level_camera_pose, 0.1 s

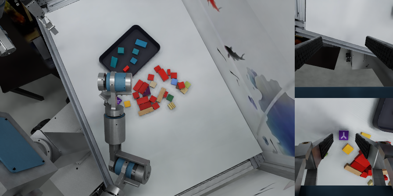R -147 1039 167, -1 100 1, 59 0 81, 53. L -442 937 485, 1 100 -1, 67 -1 -74, 92. Camera 1096, 0 99 16, 100 0 0
R463760292499600501559500581053 L390734371501600499567499426092

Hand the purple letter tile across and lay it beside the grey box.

R463763291499600500559500581051 L390734372
